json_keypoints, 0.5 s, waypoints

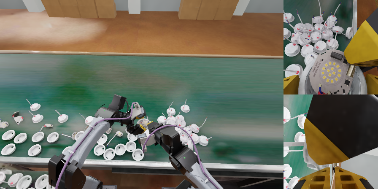R 267 -44 296, 77 51 -37, 31 22 93, 1. L 287 -11 282, 8 -84 -54, -97 -18 13, 73. Camera -72 -12 902, 68 2 -74, 3 -100 1
{"right": {"points": [174.4, -105.3, 340.7, 264.0, -46.2, 285.9, 270.5, -41.6, 305.7]}, "left": {"points": [276.7, 89.6, 346.3, 241.4, -19.4, 287.7, 332.0, -2.4, 275.4]}}

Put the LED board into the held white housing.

{"right": {"points": [177.0, -103.3, 349.8, 266.4, -42.5, 296.8, 272.3, -38.3, 315.4]}, "left": {"points": [277.0, 89.4, 346.1, 248.2, -18.4, 286.6, 325.8, -3.8, 276.0]}}
